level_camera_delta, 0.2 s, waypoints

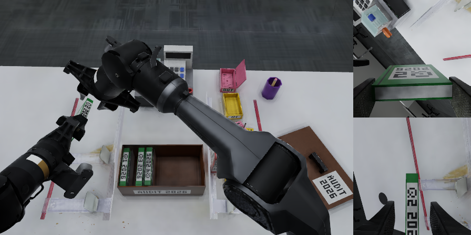R -188 448 335, -57 80 19, 77 60 -20, 35. L -229 475 262, 10 56 83, -63 68 -38, 74. Camera 692, 0 84 54, 100 0 0

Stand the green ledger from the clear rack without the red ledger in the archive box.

R492511503500500500501 L500500500500500500489
